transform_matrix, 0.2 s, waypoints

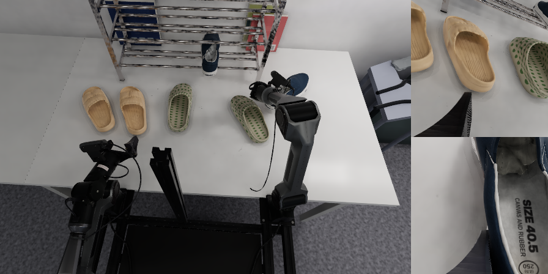R 448 -324 56, 43 -52 -73, -75 -66 2, 68. L 167 266 139, 91 -15 -38, 0 -93 36, 100. Camera -200 -24 892, 47 0 -88, 4 -100 2
right matrix: 0.496 -0.752 0.434 0.448 -0.543 -0.659 -0.521 -0.324 0.678 0.023 -0.735 0.056; gripper: 0.068
left matrix: 0.404 -0.002 0.915 0.167 0.332 -0.932 -0.148 0.266 0.853 0.364 -0.375 0.139; gripper: 0.100

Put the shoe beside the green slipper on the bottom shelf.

right matrix: 0.523 -0.689 0.502 0.434 -0.491 -0.725 -0.483 -0.314 0.697 0.006 -0.717 0.106; gripper: 0.028
